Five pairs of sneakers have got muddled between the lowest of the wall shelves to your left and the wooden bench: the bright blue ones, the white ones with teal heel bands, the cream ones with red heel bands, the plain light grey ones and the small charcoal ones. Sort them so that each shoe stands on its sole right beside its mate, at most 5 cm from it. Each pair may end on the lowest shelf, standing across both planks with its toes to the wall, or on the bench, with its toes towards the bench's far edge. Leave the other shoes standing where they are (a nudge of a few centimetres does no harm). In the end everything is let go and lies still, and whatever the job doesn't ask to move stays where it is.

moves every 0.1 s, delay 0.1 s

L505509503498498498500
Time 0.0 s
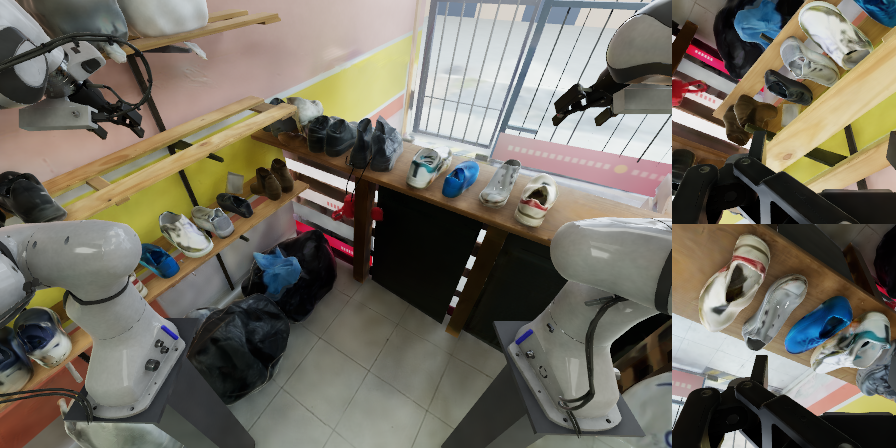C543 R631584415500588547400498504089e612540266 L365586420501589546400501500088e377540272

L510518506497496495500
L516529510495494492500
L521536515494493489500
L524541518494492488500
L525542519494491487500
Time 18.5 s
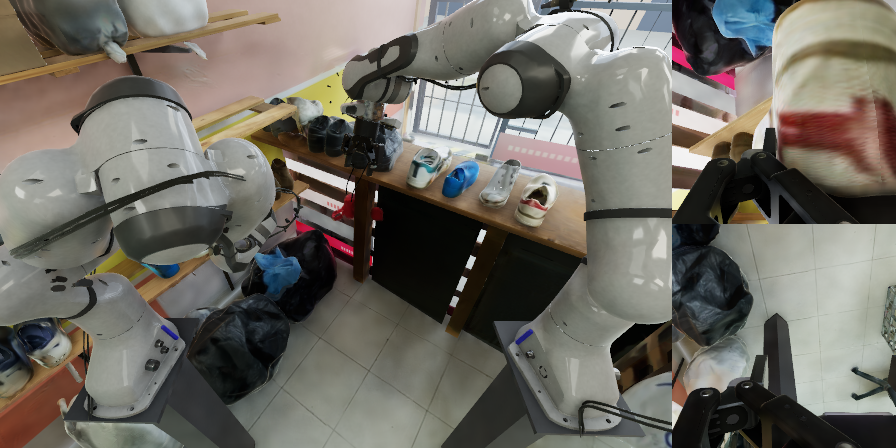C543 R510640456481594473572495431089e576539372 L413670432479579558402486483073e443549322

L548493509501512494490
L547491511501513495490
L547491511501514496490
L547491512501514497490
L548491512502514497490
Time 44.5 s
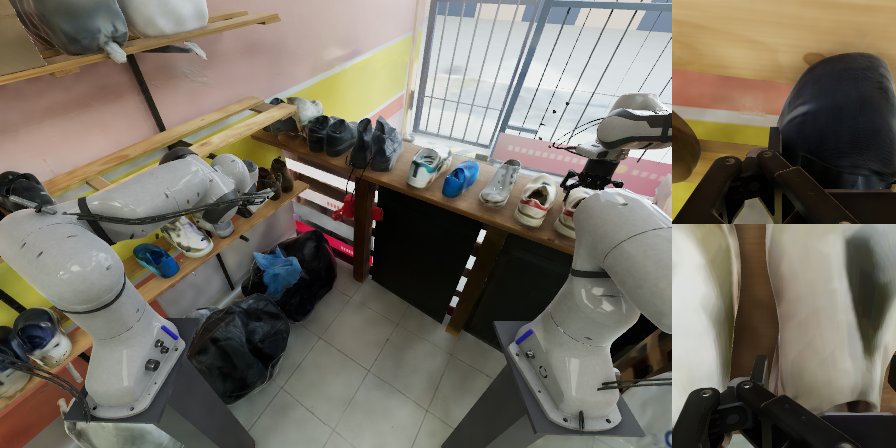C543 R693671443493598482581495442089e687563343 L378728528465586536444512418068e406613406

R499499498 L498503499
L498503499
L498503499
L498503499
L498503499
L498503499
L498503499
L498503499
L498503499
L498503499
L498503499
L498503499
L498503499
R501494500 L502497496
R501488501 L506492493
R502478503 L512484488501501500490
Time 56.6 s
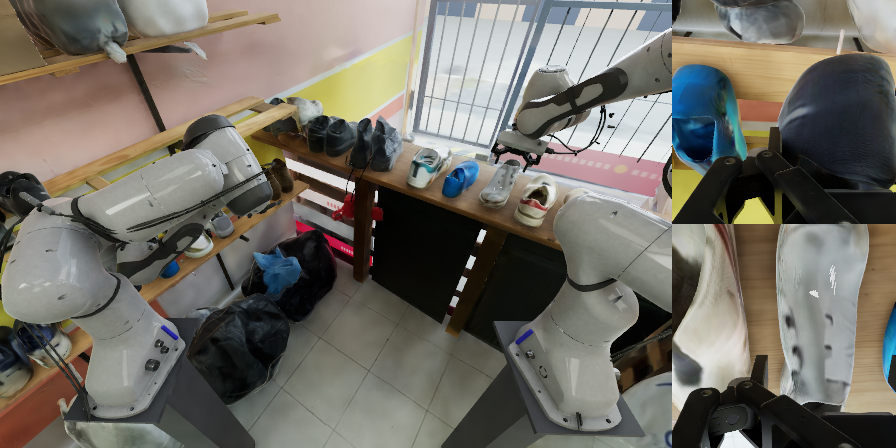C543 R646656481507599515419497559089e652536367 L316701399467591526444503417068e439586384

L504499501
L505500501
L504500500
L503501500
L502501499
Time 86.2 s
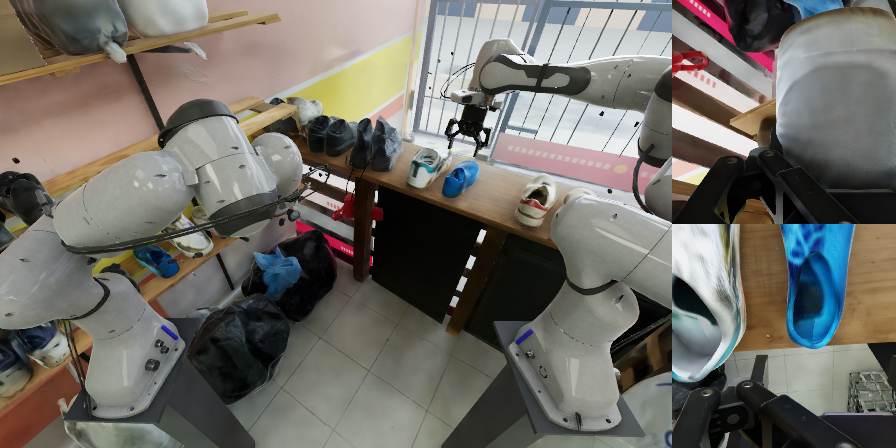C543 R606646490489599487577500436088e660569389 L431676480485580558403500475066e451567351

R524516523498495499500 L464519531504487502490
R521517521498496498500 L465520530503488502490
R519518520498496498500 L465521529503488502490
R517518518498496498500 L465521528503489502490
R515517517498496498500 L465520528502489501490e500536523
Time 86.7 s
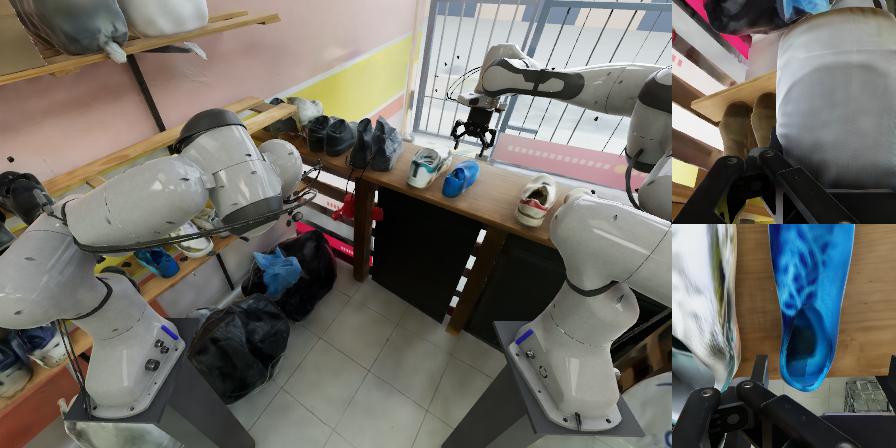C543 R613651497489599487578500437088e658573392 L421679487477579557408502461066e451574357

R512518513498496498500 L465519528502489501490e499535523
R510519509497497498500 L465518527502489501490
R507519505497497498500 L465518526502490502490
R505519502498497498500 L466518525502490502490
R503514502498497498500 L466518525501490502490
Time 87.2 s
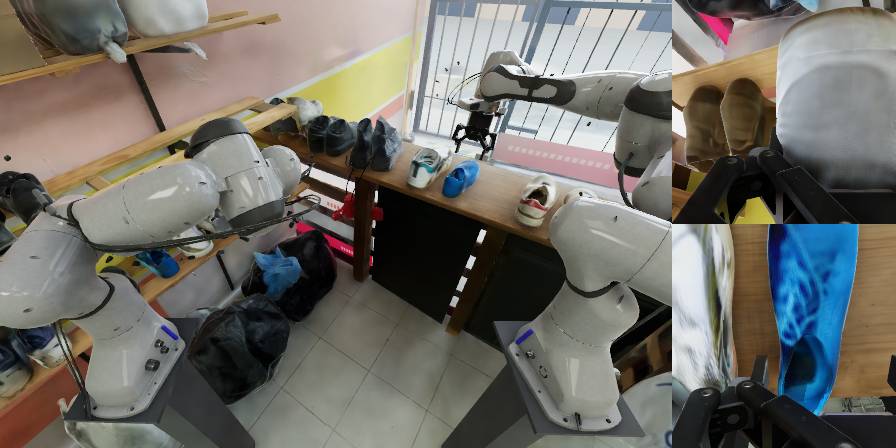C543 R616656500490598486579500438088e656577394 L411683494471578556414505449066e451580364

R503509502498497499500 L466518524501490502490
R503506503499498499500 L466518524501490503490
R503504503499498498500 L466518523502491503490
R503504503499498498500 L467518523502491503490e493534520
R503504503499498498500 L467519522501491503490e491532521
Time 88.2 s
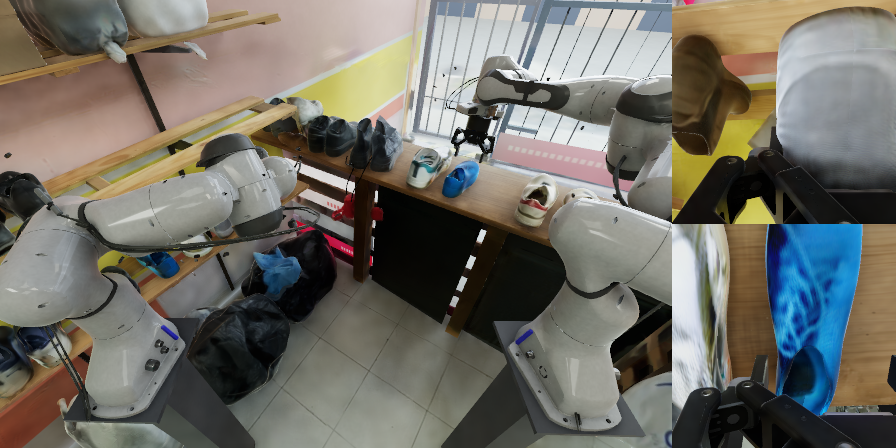C543 R616659500491598485580498440088e654579396 L396688506461576551427508432066e447592374

L467520519500492503490e486526522
L467520518501492503490
R499498499 L467521517500491502490
R499499499 L469523516500492502490
R499499499 L471523514500493503490e484524520
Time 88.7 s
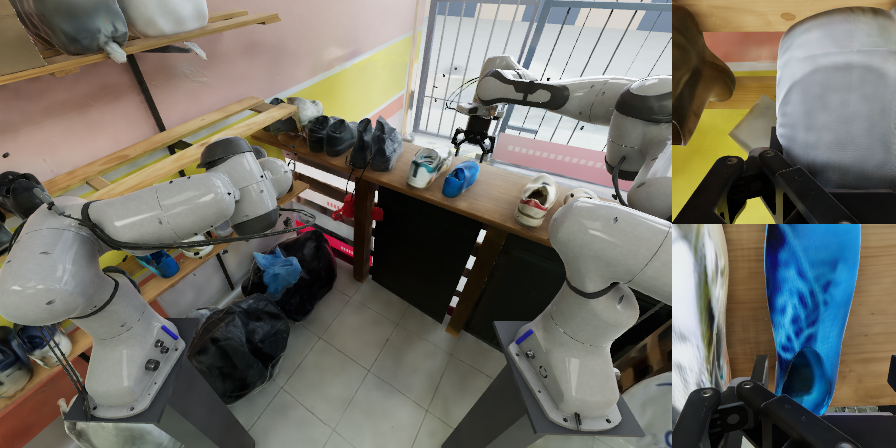C543 R617659500491598485580498440088e654579396 L388691511456575549433509426066e443596380

R499499499 L475521511500495503490e485518517
R499499499 L479522508499496503490
R499499499 L482523506499497502490
R499499499 L484525504
R499499499 L485525502e489512512
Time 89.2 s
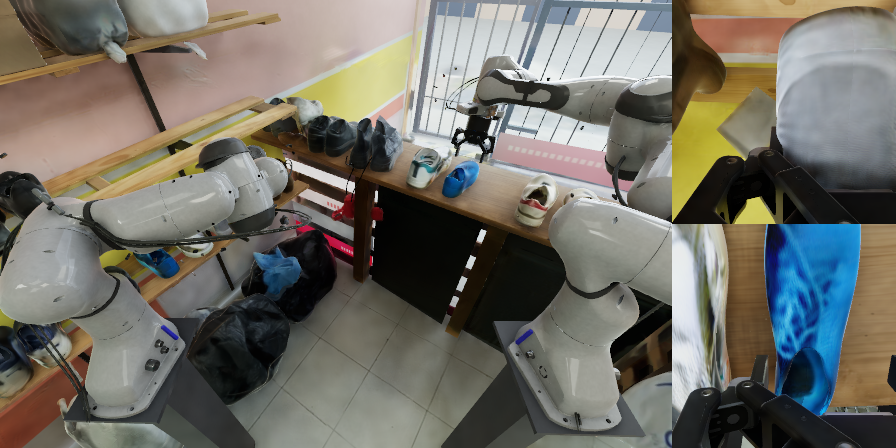C543 R617659500491598485580498440088e654579396 L385693515453575548436509424066e440599384

L485526501e488511513
L484525502
L484524502
L485521501
L486519500
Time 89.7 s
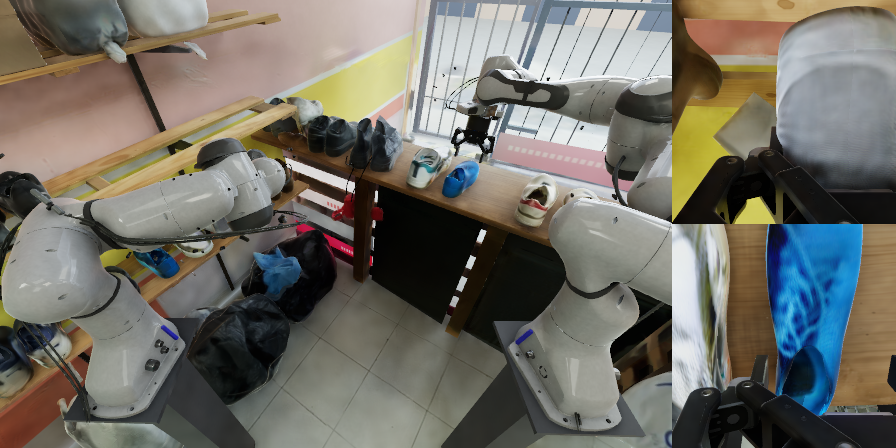C543 R616659500491598485580498440088e654579396 L384697515453574547436508423066e438600386

L487517500e491507509
L487516499e492507508
L488514499
L490509500
L495505501
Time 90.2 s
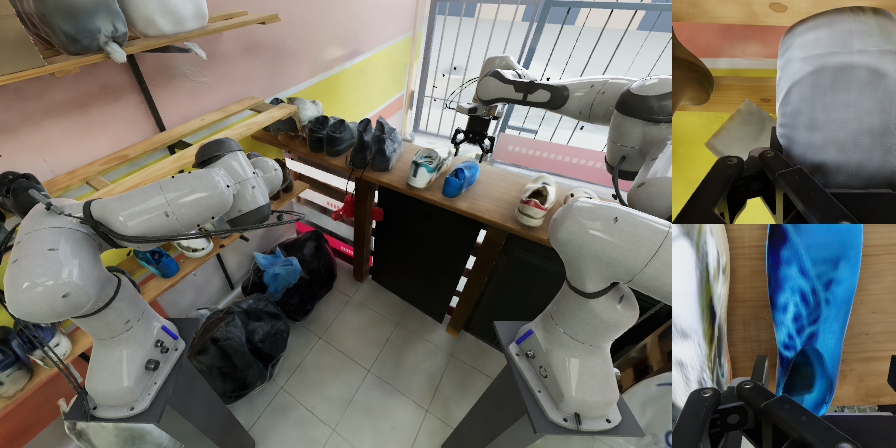C543 R616659500491598485580498440088e654579396 L381700515452575546437507423066e436601388

L500502501
L502500500
L502499500
L500498499
L499498499
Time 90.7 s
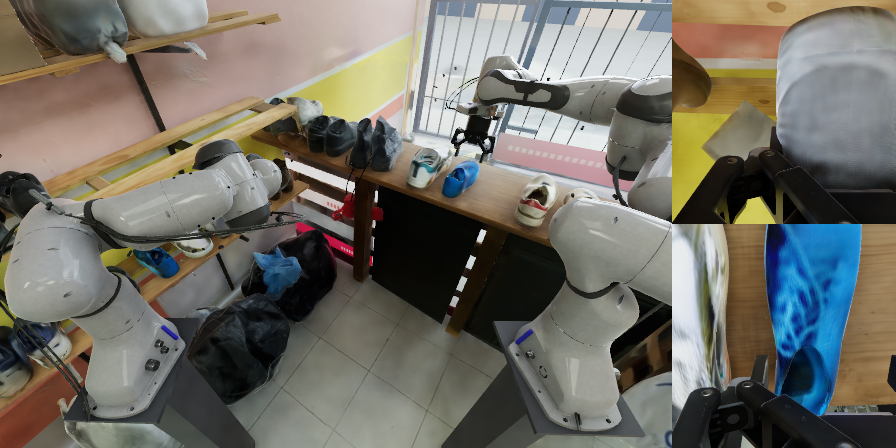C543 R616659500491598484580498440088e654579396 L381701516452574546437507423066e436602388

L499498498
L499498498
L499498498
L499498498
L499498498
R497507499500498500500 L499498498
R493514498501496500500 L499498498
R493524497501496500500 L495507502
R494532497501496501500 L491515506
R496538499 L487526511499500500490e480513517
R496541499 L483536516e472520523
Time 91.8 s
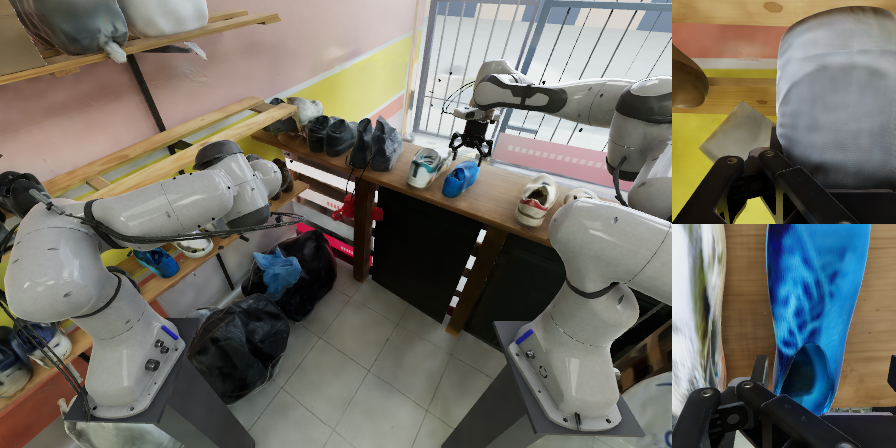C543 R615664498493598483582496442088e655581396 L379703515450574546437506422066e434603389

R496540500 L485541519
R495537501 L488542520500500497490
R495532501 L494539516500500497490
R495528502 L500536513
R496521503 L504533510e479518512
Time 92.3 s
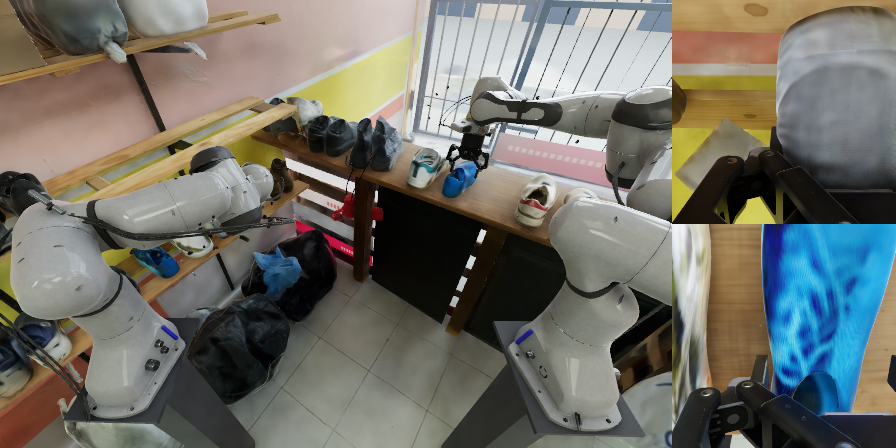C543 R614675496493598483582496443088e656585396 L373714519450574545438505422066e428609394

R497515504 L506531507e480514511
R498510505 L505523507
R498509505 L503515507500501497490
R498508504501501501460 L502510507500500497523
R499506502501501501460 L502508506500500497523
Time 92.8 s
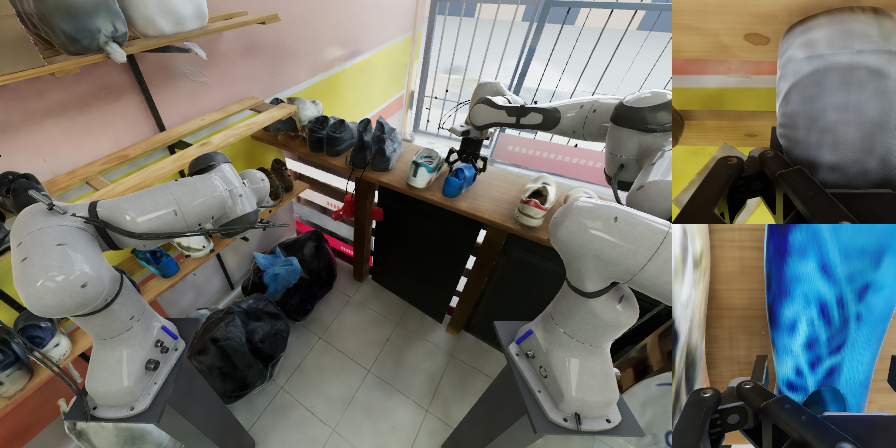C543 R613678497492598484582498443085e656586396 L374720519450574545437505422066e424613396

R499504502500500500460 L502508505500500497523
R500501501500500500469 L502508504499500498516
R499501501500500500474 L502509502499500498507
R499501501500500500474 L501509500
R499502501500500500475 L501508498
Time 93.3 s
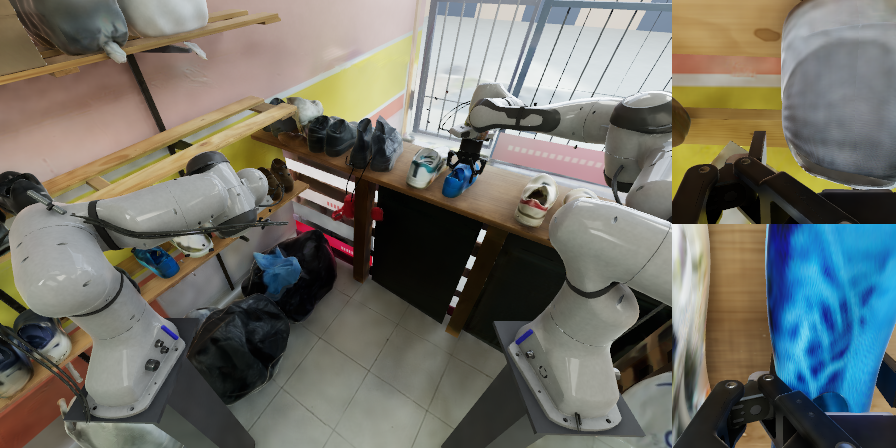C543 R613678497491598485582498443068e656587396 L375721521452575546437507422088e423613397

R499502501 L500505498
R499502501 L501502498
R499502501 L501501498
R499502501 L501501498
R499502501 L501501498
R499495501 L503496496
R499488501 L506492493
R499481501 L510486490
R499474501 L513481486
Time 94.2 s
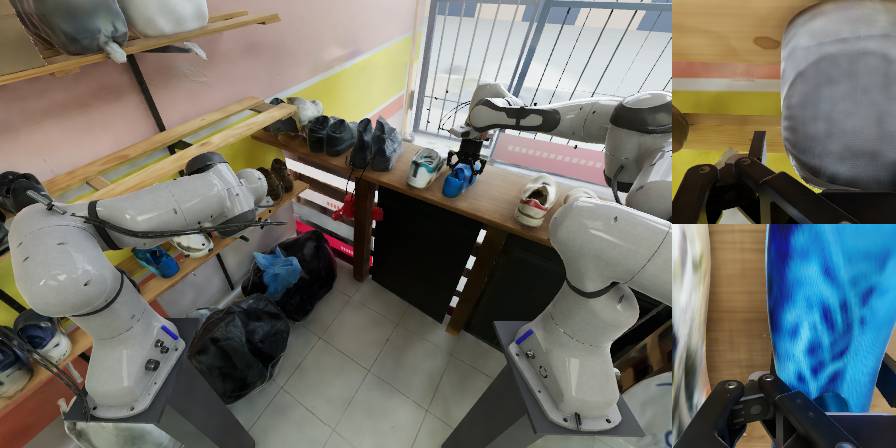C543 R613678497491598485582498443068e656587396 L375722521452575545437507423088e423613397

R502469499 L514476483
R506465496 L513472481e522464491
R513465490 L511470480e521461491
R518466484 L511468480
R521468479 L511468479
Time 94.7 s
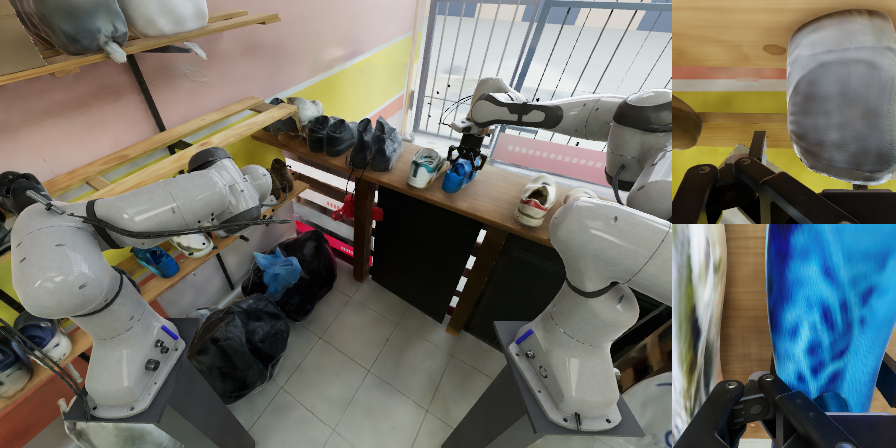C543 R614673499490599487582501442068e658585394 L380717518452575545436505423088e428608395

R522470475 L512469478
R521471473 L511471476
R520472472497499499490 L509472474501500500500
R519472472497499499490 L504476470502502502500
R519472472497499499490 L500479467502503503500
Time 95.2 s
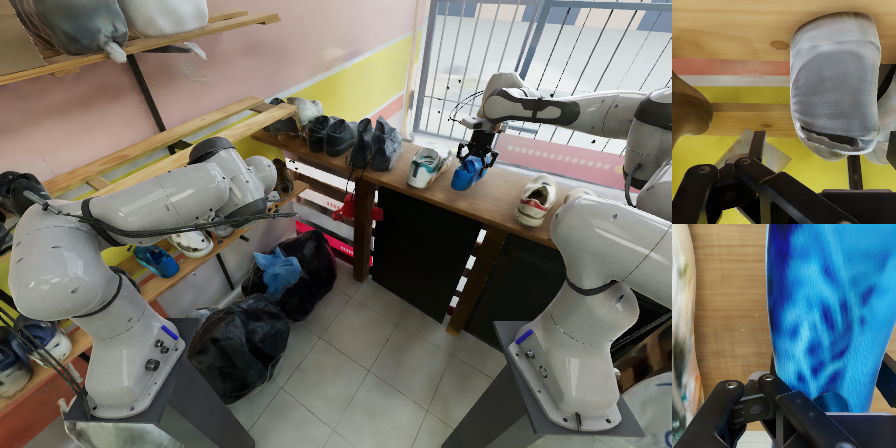C543 R622669495490599488581501442068e663582390 L385709514452574547436507423088e434601391

R519472473497499498490 L495482465503504504500
R519472473497499498490 L493484464503505505500
R519473473497498498490 L491486464504505505500
R519473472497498499490 L490486464504506505500
R520473471497498499490 L490487465505506505500
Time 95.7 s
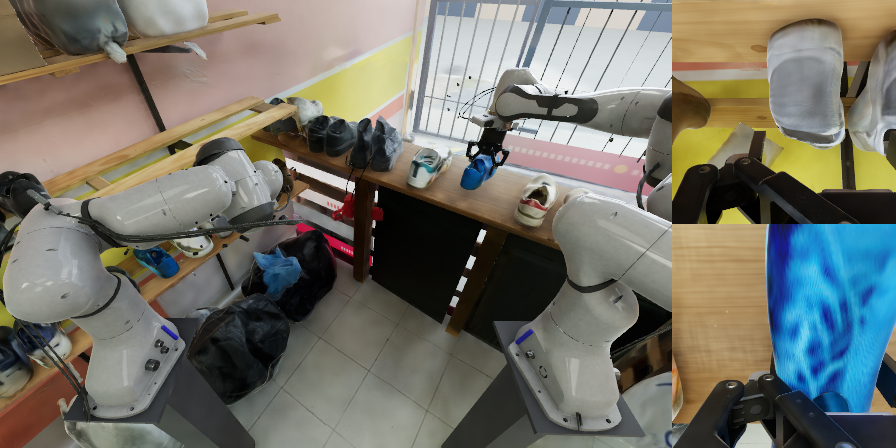C543 R628665491491599489581501441068e669579385 L385708505451569553431506428088e439599385

R521474471497498499490 L489487466505506505500
R522474470496498499490 L488487467506506506500
R523474470496498499490 L487487469506506506500
R522474470496497498490 L486487470507506506493
R522474470497497498490 L485487471508506507493
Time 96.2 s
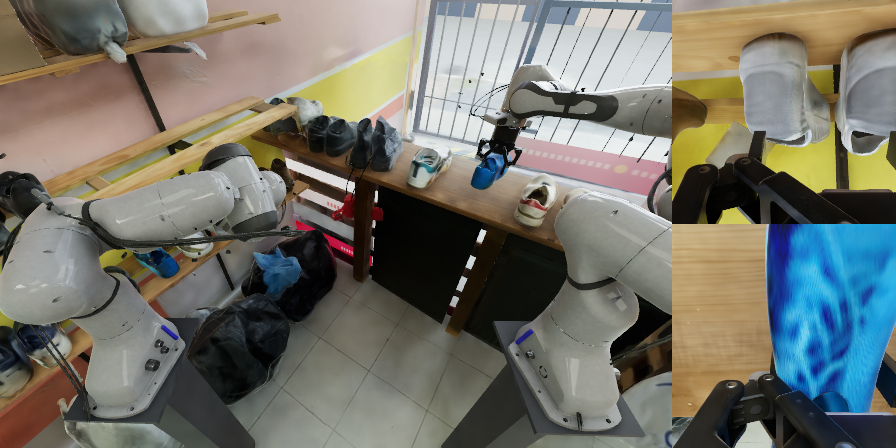C543 R636661486490599489580501440068e674576379 L383708495453564560424506435087e443601379

R520475470497497498490 L484487472508506507492
R519477471497497498490 L484486472508506507500
R515485474496497499490 L484485473509505507495
R510493477496497499490 L483484474509504507500e513523471
R505498481496497499490 L483482475510504507494
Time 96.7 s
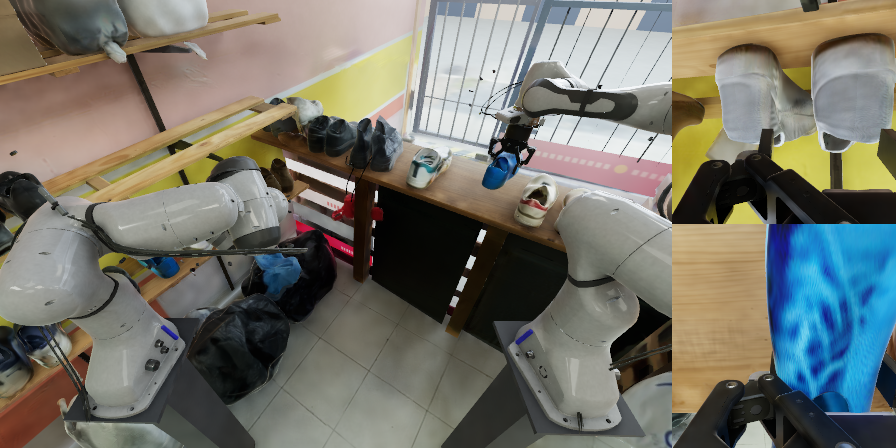C543 R642659481491599490580501440068e677574374 L379709485454558567419504441076e446607373

R502502484496497499490 L483481476510504508500
R501500486497497499490 L481479477510503508493
R501497488497498499490 L481478478510503508500
R501494491498498499490 L480476480510502509495
R502492492 L479474482509501509500
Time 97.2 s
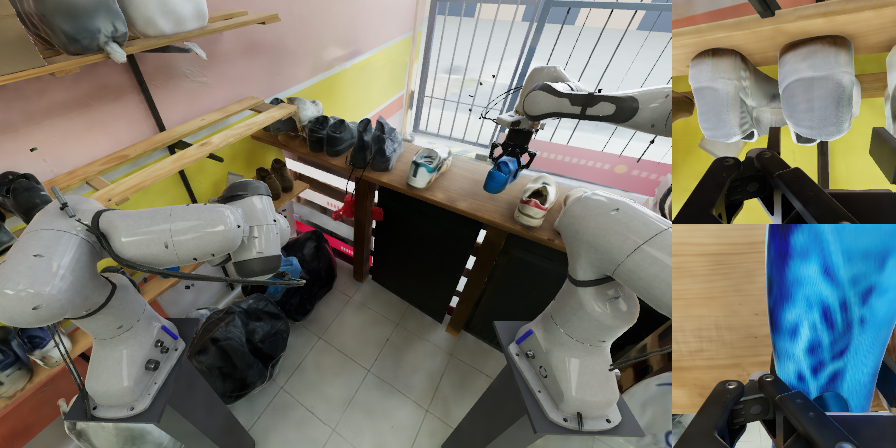C543 R642661479492599488580499440068e678574373 L374709477452550572417501444069e449616364

R502492492 L478472485509500509495e505524466
R502492492 L477470486508498510500
R502492492 L476469489507496510494
R502492493 L476468490505495511500
R502493493 L477469493503494510494
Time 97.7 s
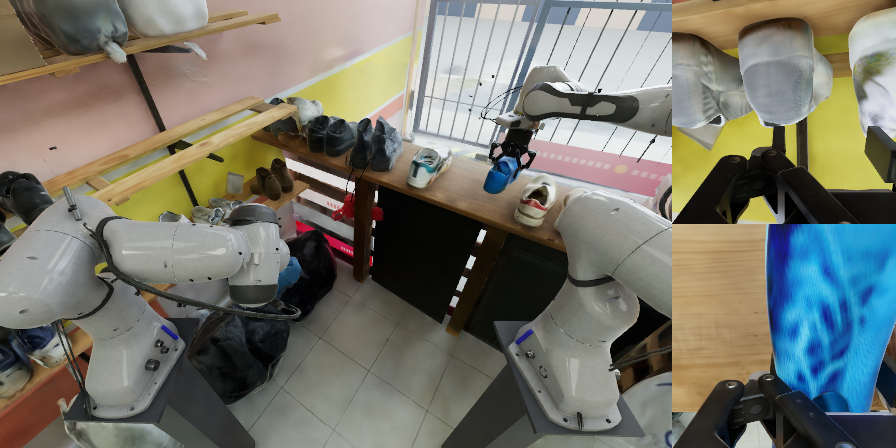C543 R642661479492599487581499441068e678574373 L366705471445540573420497441060e449624356

R502495494 L478472496502493509500
R502497496 L478474500501493507493
R501500498 L478477503500492506500
L477479506499491504494e492474546
R499502501 L476479509499490503500e489463559
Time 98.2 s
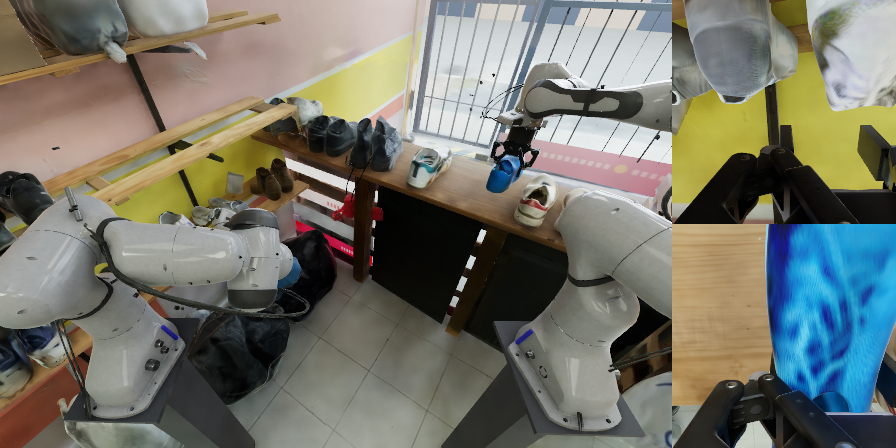C543 R643659477493599486581498442068e678571372 L358700469436536568426491434054e448623358

R499502501 L476478512499489500494
R499502501 L476475514499488498500
R499502501 L476473514499488496494
R499502501 L477474513499488495500
R499502501 L476476513499489494492
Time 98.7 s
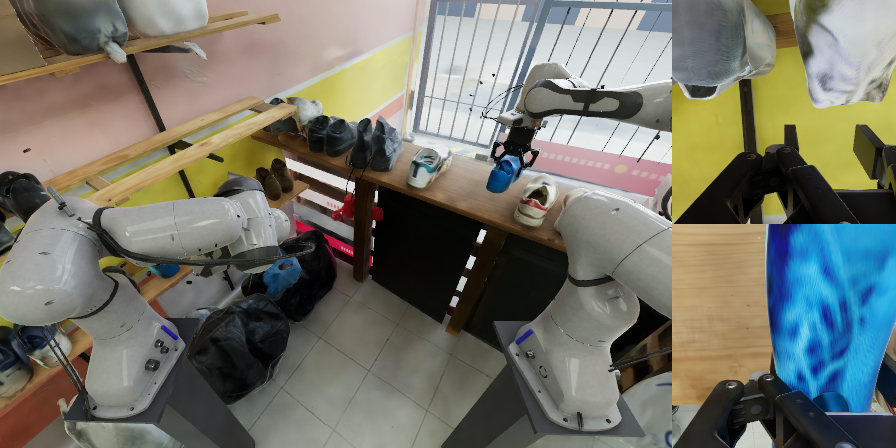C543 R643659477493599486581498442068e678571372 L349698475429540559433491426043e442615376

R499502501 L474479514499490493500
R499501501 L473483513499491492500
R498501502 L471487513499493491500
R498501502 L473490513498496491500e504506493
R498501502 L475491513499498491500
